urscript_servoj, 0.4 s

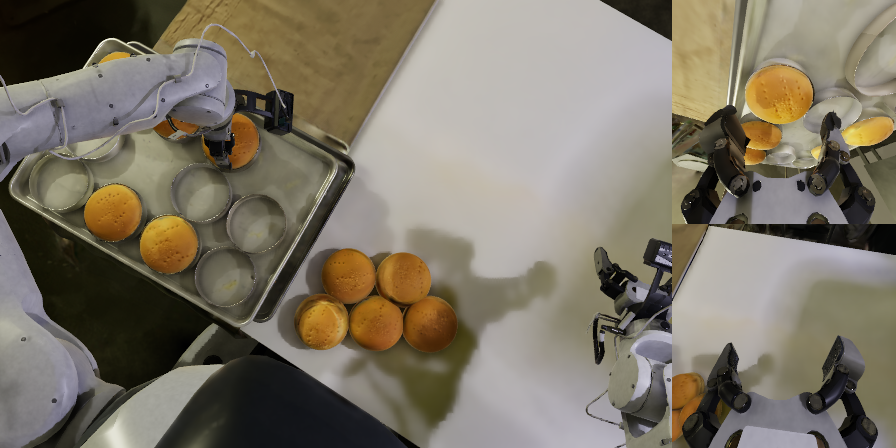R joints 23 -21 -44 -97 8 11 5, 553 -349 179, 78 21 -59, 24 -97 -2, 119. L joints -2 -30 18 -93 15 -25 -64, 398 340 104, -1 0 -100, -87 -50 1, 99. Camera 227 11 1155, 13 8 -99, 52 -85 0
servoj([0.4034, -0.3716, -0.7719, -1.6998, 0.1429, 0.1902, 0.0882]) # right
rq_move(3) # right
servoj([-0.0409, -0.5223, 0.3123, -1.6309, 0.2562, -0.4283, -1.1086]) # left
rq_move(44) # left

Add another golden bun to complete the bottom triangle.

rq_move(0) # right
servoj([-0.0436, -0.5164, 0.3116, -1.6194, 0.2599, -0.4426, -1.1039]) # left
